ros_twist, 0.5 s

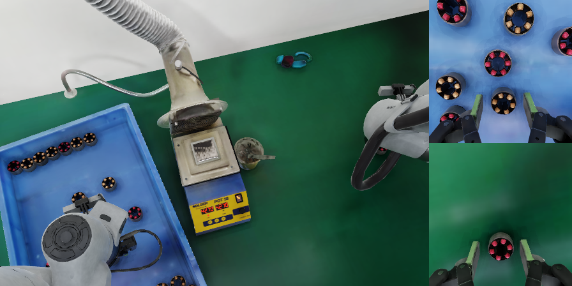R 544 -535 21, 17 -3 -99, -20 -98 0, 60. L 452 210 22, 17 3 -98, 16 -99 0, 61. Camera 184 39 893, 49 -14 -86, -28 -96 0

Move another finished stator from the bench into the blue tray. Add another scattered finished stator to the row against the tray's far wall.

right_twist: {linear: {x: 0.000, y: 0.000, z: 0.000}, angular: {x: 0.00, y: 0.00, z: 0.00}}
right_gripper: {position: 0.060}
left_twist: {linear: {x: 0.001, y: 0.001, z: -0.004}, angular: {x: 0.00, y: 0.00, z: 0.00}}
left_gripper: {position: 0.017}
